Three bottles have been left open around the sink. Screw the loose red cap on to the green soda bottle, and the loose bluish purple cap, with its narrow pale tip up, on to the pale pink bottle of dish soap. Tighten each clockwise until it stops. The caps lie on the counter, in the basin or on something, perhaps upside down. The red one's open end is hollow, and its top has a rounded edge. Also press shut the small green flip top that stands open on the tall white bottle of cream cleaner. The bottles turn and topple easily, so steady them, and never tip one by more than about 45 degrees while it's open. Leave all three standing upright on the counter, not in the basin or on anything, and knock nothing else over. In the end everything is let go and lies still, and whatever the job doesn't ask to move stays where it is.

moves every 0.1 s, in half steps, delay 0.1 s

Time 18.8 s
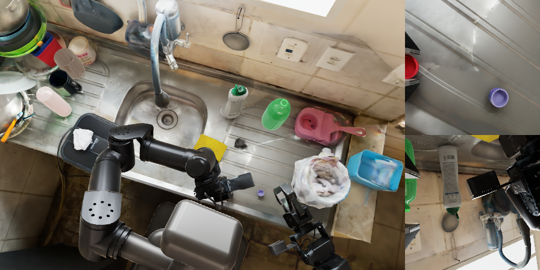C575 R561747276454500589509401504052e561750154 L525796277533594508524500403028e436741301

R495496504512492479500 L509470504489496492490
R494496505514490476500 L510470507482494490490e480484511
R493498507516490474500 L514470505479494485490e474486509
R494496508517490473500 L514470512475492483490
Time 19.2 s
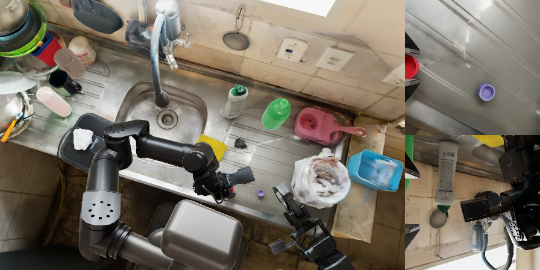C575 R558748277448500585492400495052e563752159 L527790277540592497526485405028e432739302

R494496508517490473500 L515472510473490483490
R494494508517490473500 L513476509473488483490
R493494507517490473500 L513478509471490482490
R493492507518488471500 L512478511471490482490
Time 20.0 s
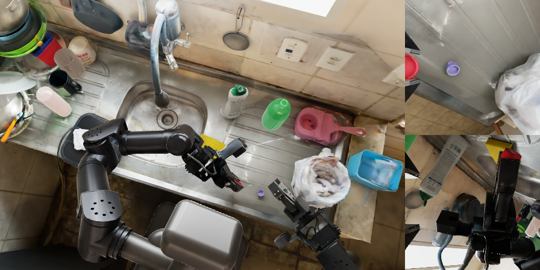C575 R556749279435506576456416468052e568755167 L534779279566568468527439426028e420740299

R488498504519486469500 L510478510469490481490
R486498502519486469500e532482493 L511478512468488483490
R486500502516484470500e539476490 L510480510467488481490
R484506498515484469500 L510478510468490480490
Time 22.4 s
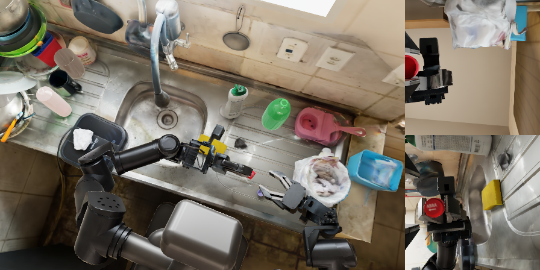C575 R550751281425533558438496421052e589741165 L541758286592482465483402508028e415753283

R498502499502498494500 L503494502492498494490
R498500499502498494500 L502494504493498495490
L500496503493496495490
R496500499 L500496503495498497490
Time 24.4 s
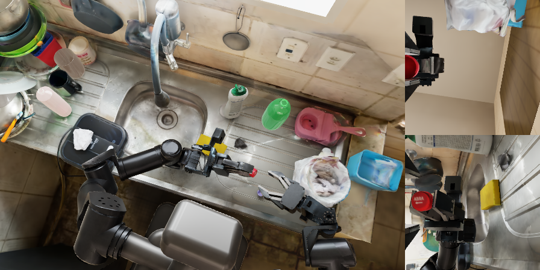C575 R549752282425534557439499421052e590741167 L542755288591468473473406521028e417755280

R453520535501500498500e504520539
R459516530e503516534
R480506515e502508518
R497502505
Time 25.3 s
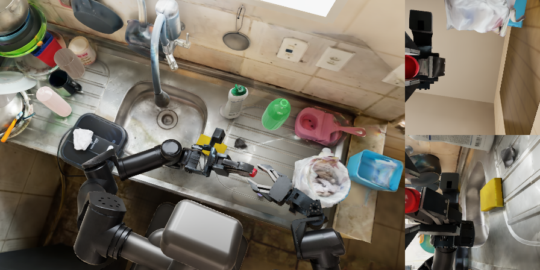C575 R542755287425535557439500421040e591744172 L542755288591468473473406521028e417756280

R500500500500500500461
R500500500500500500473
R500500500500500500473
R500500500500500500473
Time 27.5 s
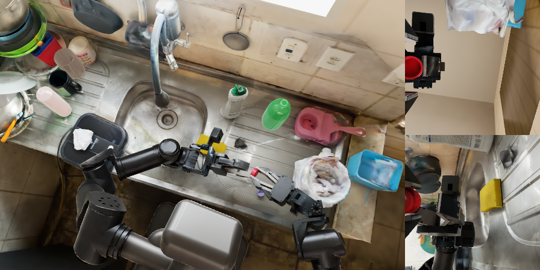C575 R543755287426534557439500421028e591743171 L540756289591468473473406521057e416755280

R509494491 L472512512
R509494491 L473510510503498502500
R505496493 L484506506
R510494492496498495490 L495502507506498502540
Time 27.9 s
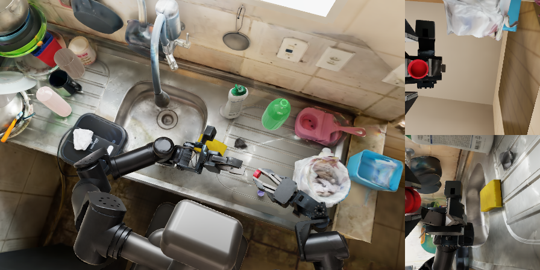C575 R545754286426534557439500421028e591742170 L535758291592470474474405519057e412753280

R519488491494498488490 L503502507509498504540
R525482493493500485490 L503500510509496504536
R523482492495500487490 L502498511509496504518
R523482494493498485490 L507500515514494508507
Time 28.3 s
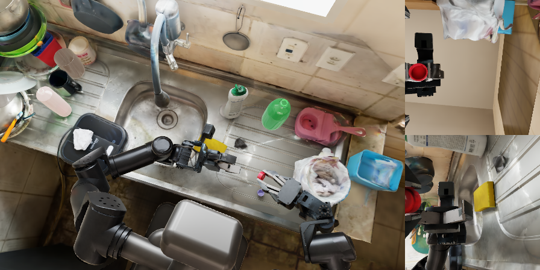C575 R549752284429543555439500421028e596738171 L535759293593474475477404513105e411753280

R522482496490498483490 L512502518519492508500
R523478499491498481490 L511498520519492508500
R524478504491498481490 L514498522520490509500
R524478507489498480490 L516498523523490509500
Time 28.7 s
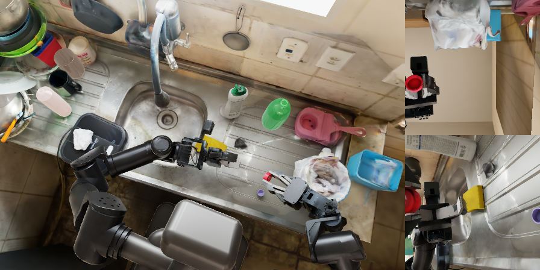C575 R553749283433554551440500420028e602733175 L538760296596483478483402500106e410752281

R523476509491498479490 L514496522522490511500
R520476514491498479490 L514496525524490512500
R517478517488498479490 L514496525525490510500
R517476517489498480490 L514496522521490508500
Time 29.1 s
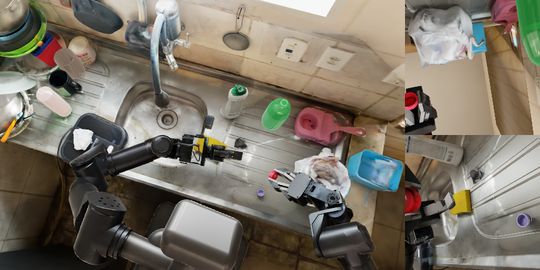C575 R557747284442569542440499420028e610724187 L541761302599496484493402481106e410751282

R517474521492498480490 L514496522522490511500
R514476522489498480490 L516496523524488512500
R513476524491498481490 L516492523521490508500
R509474526491498481490 L515494520520490509500
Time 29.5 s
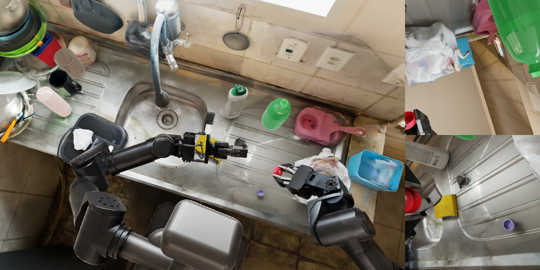C575 R560744287450579536441499419028e614719199 L544762306600505492502406467106e410751282

R509478526488500482490 L516496523524488512500
R508476527489500480490e507442573 L518494520525490510500
R507476525489498480490e503434568 L518494520524490512500
R510474527489498480490 L517494521525488513500
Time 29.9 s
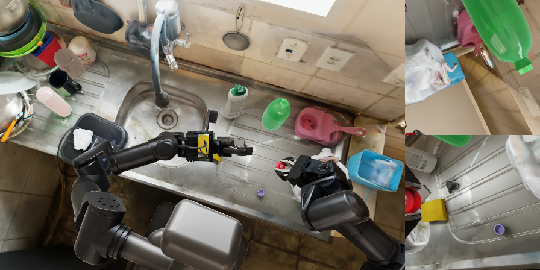C575 R562741291463589526441499419028e615708215 L547763312599516504516414451106e413751283

R508476527488500479490 L517494521526488511500
R509476526486500478490e493388556 L518494520524490512500
R516468533488502475490 L518494520524490512500
R511472532488502475490 L518492523526488511500
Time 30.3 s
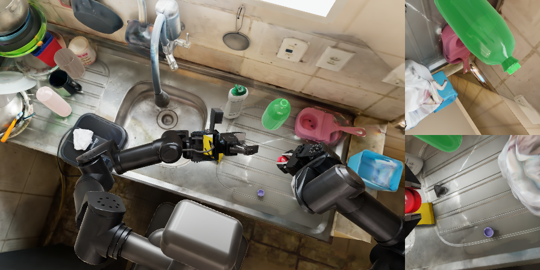C575 R563739295476596515441498419028e613690227 L550763317596524516529427438106e416752285

R511472530488502475490 L517494521526488511500
R509474529486502475490 L517494521525488513500
R508476527486502475490 L517494521525488513500
R506480523489500480490 L518492520526488511500
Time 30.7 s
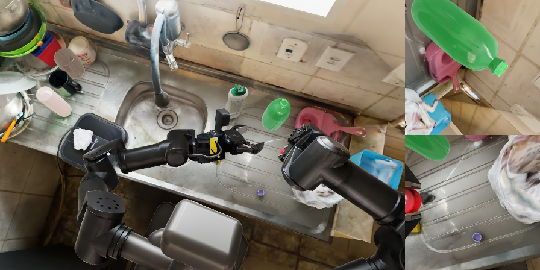C575 R564735300490599506440498420028e606675237 L552764322591529529541441431106e419752286

R505484518492500484490 L516494519525488513500
R502490511494502488490 L514494515518492510500
R501494506497500493490e479462505 L512494514515492506500
R502496504e487468494 L510498517519490508500
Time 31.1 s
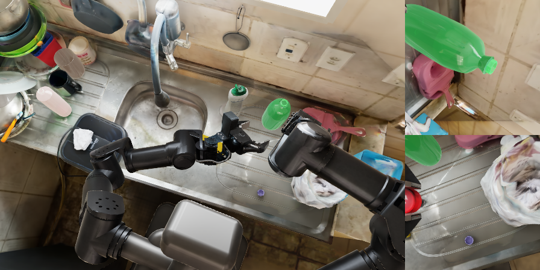C575 R565733302499600499440499420028e599666243 L555763326586530541551456426106e424752288

R507494505 L511500512518492510500
R503496502 L510498514518492510500
L508498516516492509500
Re490472490 L510498514514494508500
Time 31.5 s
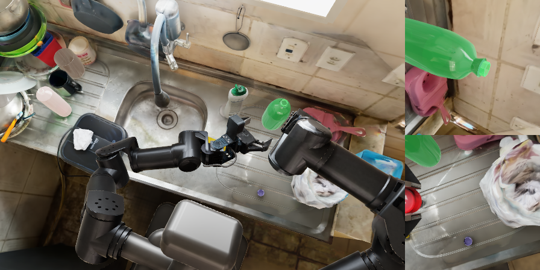C575 R565732303500600500440500420028e597661242 L557763330580530552560471425106e428752289

Re488464489 L508498513514494508500
R508494503 L508498510513494506500
L506498509511494505500
R497502498 L506498509511494505500
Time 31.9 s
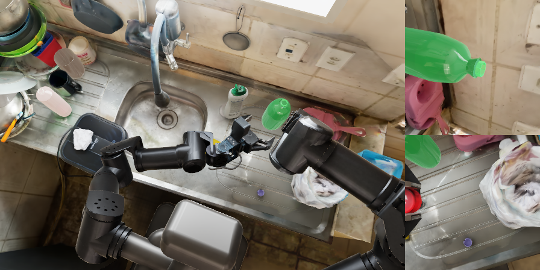C575 R565732303501600500440501420028e596658241 L558763332576529558564479426106e431752289

R498504499e484464489 L506500509508494506500
R500500500e481458489 L504500508508496506500
R509492504 L504498508508498503500
L504498505508498503500
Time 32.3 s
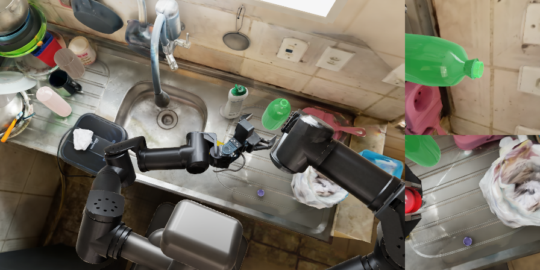C575 R565732303501600500440500420028e594655240 L559763333573528562567486427106e434752290

L504498505507496505500
R497502498e484470491 L504496505505496503500
Re482468490 L503496507506498502500
R508496503 L503498507506498502500
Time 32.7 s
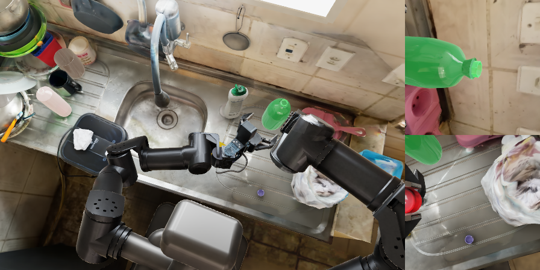C575 R565733302500600499440499420028e593653240 L559763334571527565569490428106e435752290

L503498507505496503500
L504498505505496503500
Re487478494 L504498505508498503500
Re486478492 L503498507508498503500
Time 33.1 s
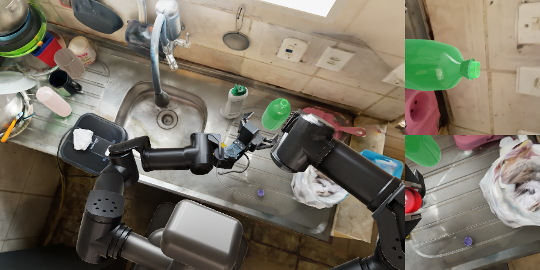C575 R565733303500600499440500420028e592651239 L560763335569526567571494429106e437752290

R504496501 L503498507505498503500
L503496507505496503500
L503496507506496502500
L503498502
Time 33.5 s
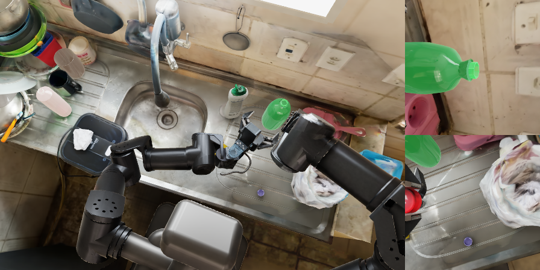C575 R565732303500600500439500420028e591649239 L560763336567525570572499431106e438751291

hold
hold
hold
hold
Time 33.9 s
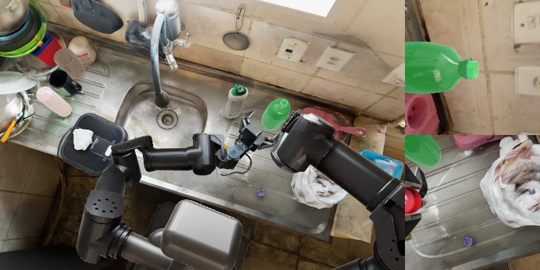C575 R565732303500600500440500420028e591648239 L560762336567524570573499431106e440751291

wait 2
L508502510e509498501
L528510530e531494505
L549518552e554490506
L558520560e566486507
L551516556e563484505
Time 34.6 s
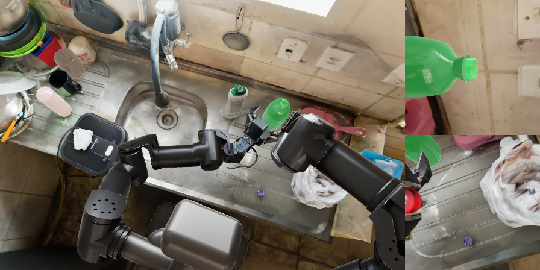C575 R565732303500600500440500420028e591648239 L569766345567524570572499431106e446750292

L532508537e542488503
L513502516e519494501
L504500505
hold
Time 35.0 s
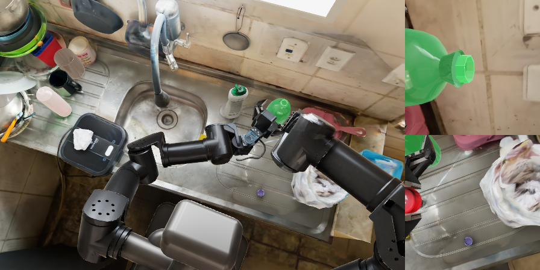C575 R565732303500600500440500420028e591648239 L573767349567524570573499431106e453748292

hold
hold
L500498500502500501460
L500498500502500501460
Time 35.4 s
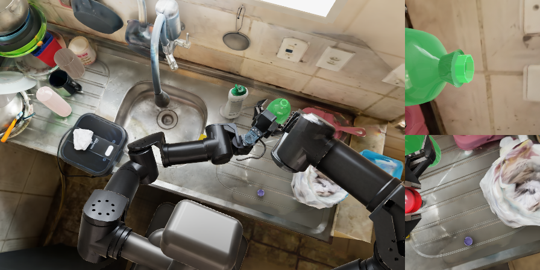C575 R565732303500600500440500420028e591648239 L573767349567524570573500431102e453748292

L500500500500500500460
L498502499500500500460
L498502499500500500460
L500500500500500500460
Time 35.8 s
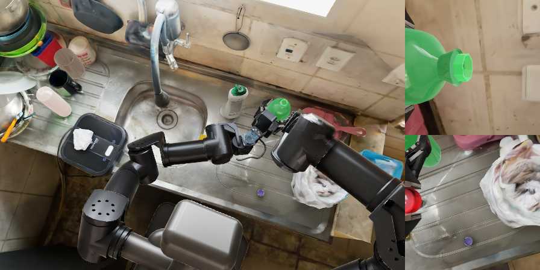C575 R565732303500600500440500420028e591648239 L573767350567524570573500431081e453748292

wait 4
L500482500
L498462499
L502454484501506498490
L505450472503510495490
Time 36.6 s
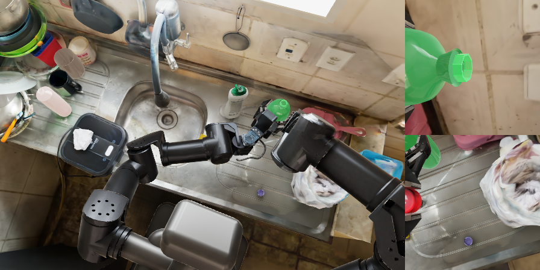C575 R565732303500600500440500420028e591648239 L573765348567526569572501430081e451747293

L506464450503516495490e475488519
L503478433502522497490e469490517
L503482451502516497490
L501480450502516497490
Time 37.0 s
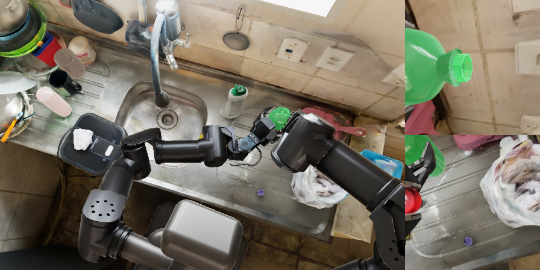C575 R565732303500600500440500420028e591648239 L573762337575525561563500422081e446746295

L500486434501520498490
L501488447500516497490
L499486446501516496490
L496486436501518496490
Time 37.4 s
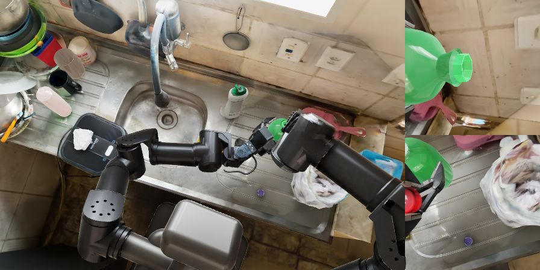C575 R565732303500600500440500420028e591648239 L572762327581526552554500416081e443747296

L499488446500514497490
L497490449501512498490
L496492446502514497490
L497492444500514497490
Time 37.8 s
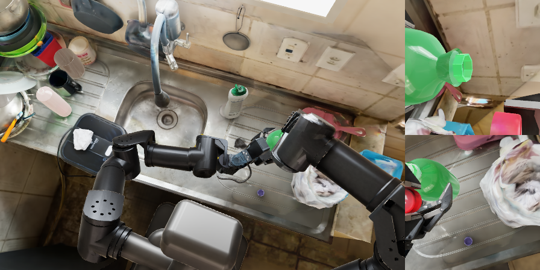C575 R565732303500600500440500420028e591648239 L571762315586526544545500411081e439747295

L498492457500510497490
L500496468501506496490
L499502477
L498502482501502498490
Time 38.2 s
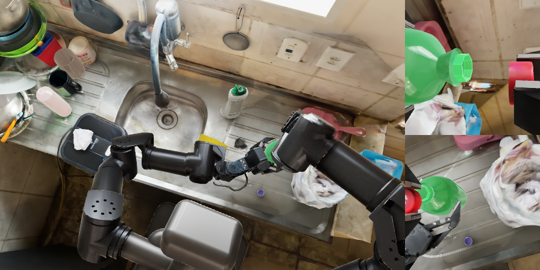C575 R565732303500600500440500420028e591648239 L570764307589526538540500408081e437748294

L500496486
L503490492
L503494495
L504498498
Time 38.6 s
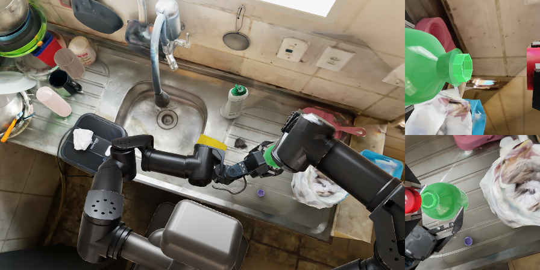C575 R565732303500600500440500420028e591648239 L570766305589526538539501408081e436749293

L504502501
L504504501
hold
hold
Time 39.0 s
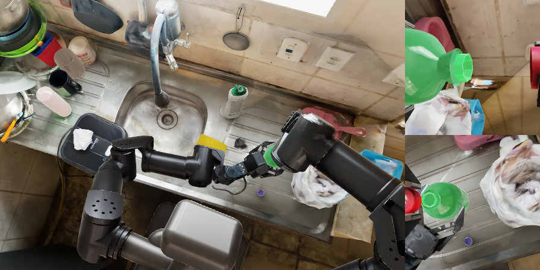C575 R565732303500600500440500420028e591648239 L570767305589525538539500408081e436749293

hold
hold
R503524502e505512506
R507564505e513532519
R506578499e515540520
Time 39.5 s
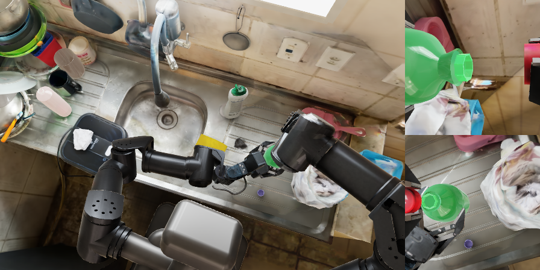C575 R566737304501600502440502420028e591650240 L570767305589524538539500408081e436750293

R502548494e509524511
R499516494
hold
hold
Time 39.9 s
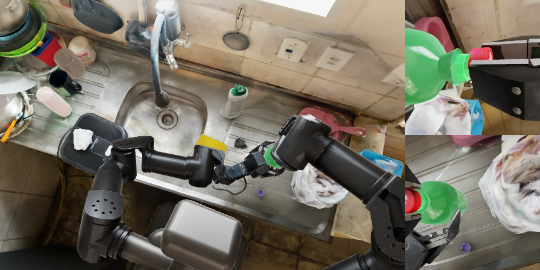C575 R566743303501600500440500420028e592654242 L570767305589524538539500408081e436750293

hold
R501504498
R501506498
R500506500
R500506500
R500506500
R500504500
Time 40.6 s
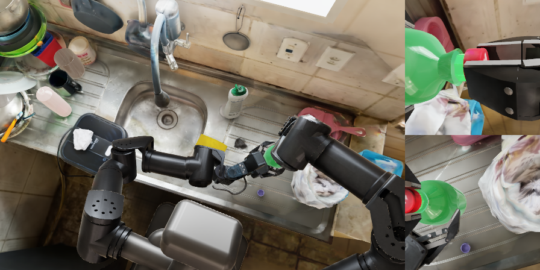C575 R566744303500600500440500420028e593654242 L570767305589524538539500408081e436750293

R500504500
R500506500
R500506500
R500506500
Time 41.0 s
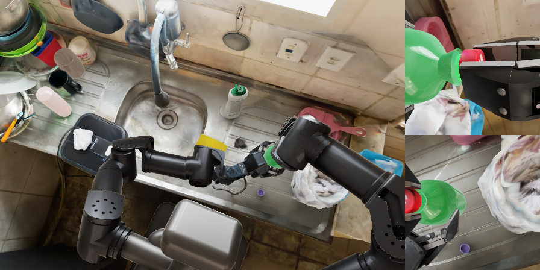C575 R566745303501600500440500420028e593655243 L570767305589524538539500408081e436750293

R500506500
hold
R500504500
R500504500
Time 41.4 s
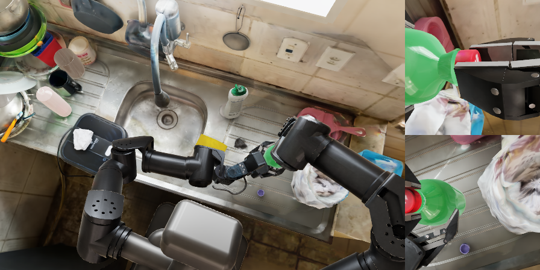C575 R566746303500600500440500420028e593655243 L570767305589524538539500408081e436750293

R500506500
R500506500
R500506500
R500506500
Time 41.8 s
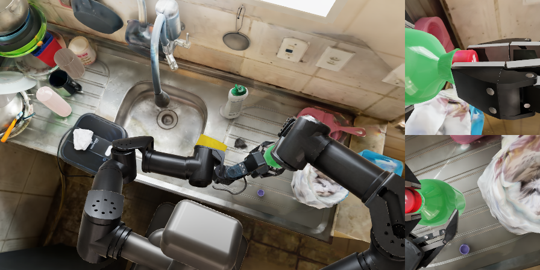C575 R566746303501600500440500420028e593656243 L570767305589524538539500408081e436750293

R500506500
R500500500
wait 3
R500500500500520500490
R500500500500542500490
R500502503500546500490
R500504503500544500490
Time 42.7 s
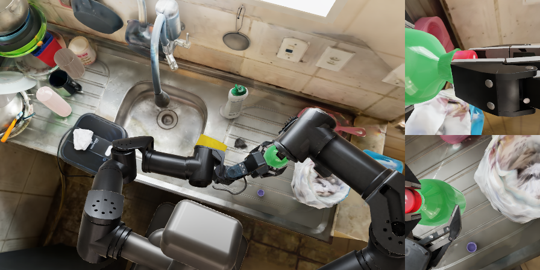C575 R566746303500600500422501437028e592656245 L570767305589524538539500408081e436750293

R502504501500544500490e474478509
R503504502498544499490e469468505
R505502503498548499490
R505502503500550500490
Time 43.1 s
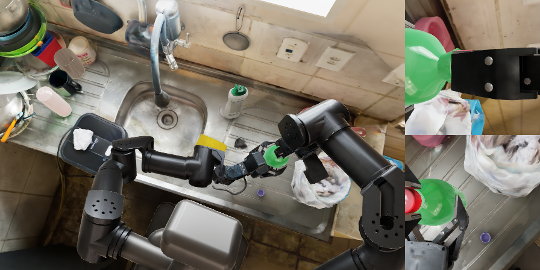C575 R566747303500600500407500462028e588653246 L570767305589524538539500408081e436750293

R505500503501554498490
R506500502500556497490
R506502502500562497490
R506502502501566498490
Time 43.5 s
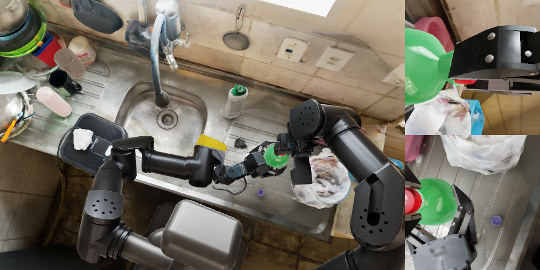C575 R566747303500600499400500503028e585648244 L570767305589524538539500408081e436750293

R507500500501570498490
R506500499501572498490
R500500500500500500490
R500500500500500500490
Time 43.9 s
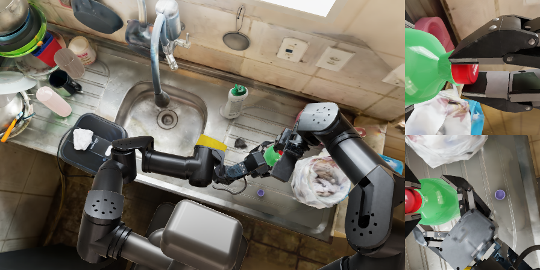C575 R566746303499600500410499544028e581642242 L570767305589524538539500408081e436750293

R498502503499522502490
R500500500500508500490
R500498500
hold
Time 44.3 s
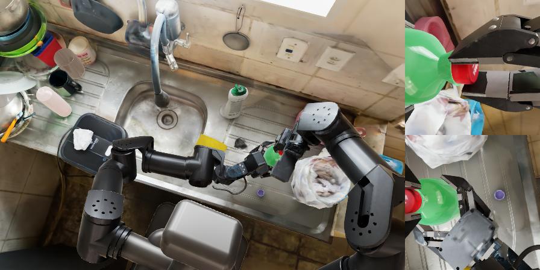C575 R565747303499600499412499548028e581642242 L570767305589524538539500408081e436750293

R500500500500534500490
R500500500500566500490
R500500500500500500490
R500500500500500500490
R499500504499524502490
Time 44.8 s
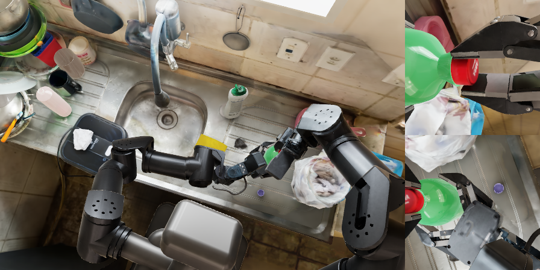C575 R566747303499600499423500563028e580640241 L571767305589524537539500408081e436750293

R502498501501508498490
hold
hold
hold
